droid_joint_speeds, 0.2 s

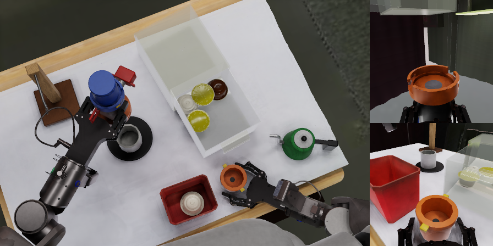R joints -8 51 -72 -74 19 -51 -20, 217 -166 19, 71 65 -28, 68 -73 1, 68. L joints -46 53 95 -101 130 32 -10, 428 27 261, 64 -77 -1, 77 64 0, 48. Camera 97 9 1214, 24 -10 -97, -39 -92 0

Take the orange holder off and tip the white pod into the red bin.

[-0.01, 0.00, 0.00, 0.00, -0.02, 0.01, -0.01, 0.00, 0.00, 0.00, 0.00, 0.00, 0.00, 0.00, 0.00, 0.52]
